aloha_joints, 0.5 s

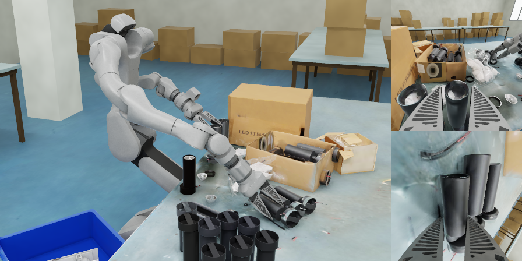R joints -30 -47 -66 -54 -46 27 24, 744 -319 36, 61 21 -76, 51 63 59, 51. L joints 143 -1 9 -158 16 35 -17, 383 115 159, 86 -25 -44, -28 -96 -1, 65. Camera 950 -1733 850, -32 88 -34, 94 34 0
[2.488, -0.023, 0.163, -2.756, 0.287, 0.617, -0.290, 0.55, -0.529, -0.828, -1.145, -0.941, -0.800, 0.468, 0.418, 0.42]

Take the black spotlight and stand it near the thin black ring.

[2.039, 0.014, 0.216, -2.885, 0.382, 1.096, -0.595, 0.64, -0.553, -1.015, -1.067, -1.180, -0.651, 0.481, 0.567, 0.30]
